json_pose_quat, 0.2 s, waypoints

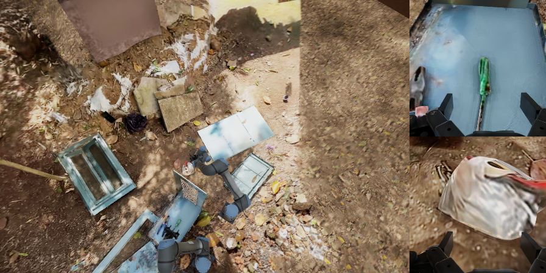R 643 -535 45, 15 56 -81, 97 -25 0, 87. L 403 168 174, 8 -65 -75, -100 -8 -4, 87. Camera 129 15 2518, 22 -35 -91, -85 -53 0
{"right": {"position": [0.643, -0.535, 0.045], "rotation": [0.187, -0.753, -0.582, -0.242], "gripper": 0.087}, "left": {"position": [0.403, 0.168, 0.174], "rotation": [0.225, 0.682, -0.641, 0.270], "gripper": 0.087}}

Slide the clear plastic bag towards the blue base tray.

{"right": {"position": [0.629, -0.530, 0.052], "rotation": [0.179, -0.762, -0.576, -0.235], "gripper": 0.088}, "left": {"rotation": [0.225, 0.683, -0.641, 0.269], "gripper": 0.088}}
